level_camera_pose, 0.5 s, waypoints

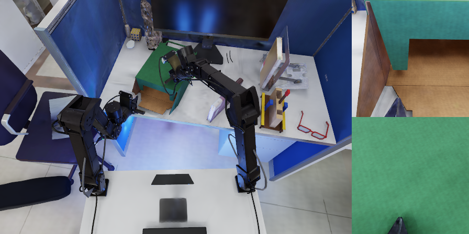R -14 724 654, -47 73 49, 72 0 69, 0. L -189 808 578, 38 21 90, 92 -1 -38, 0. Camera 858, 1 86 50, 100 -1 0
R497681414453573549572500569000 L453702394538521590592499462000

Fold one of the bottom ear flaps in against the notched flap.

R499687411458580543573501568000 L440701395554537576581500442000
